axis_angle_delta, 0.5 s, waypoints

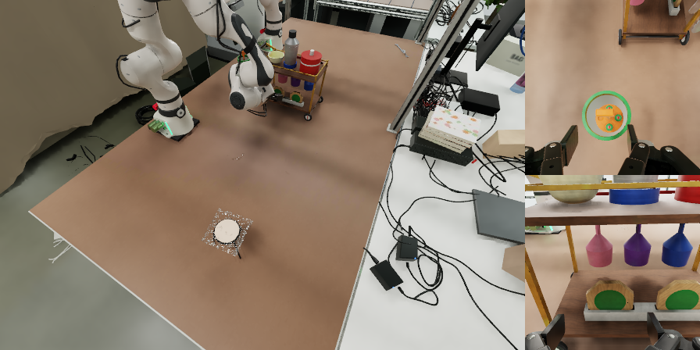R 363 -173 119, -2 91 -42, 100 2 1, 88. L 15 50 223, 42 2 -91, 4 -100 0, 56. Camera 825 -1088 780, -30 52 -80, 87 49 -1

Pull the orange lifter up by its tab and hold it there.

right position: 0.2 0.1 -0.1; rotation: 0.96 0.28 -0.06 0.2; gripper: 8.7
left position: 2.4 0.0 -4.8; rotation: 0.16 -0.55 0.82 0.6; gripper: 5.6
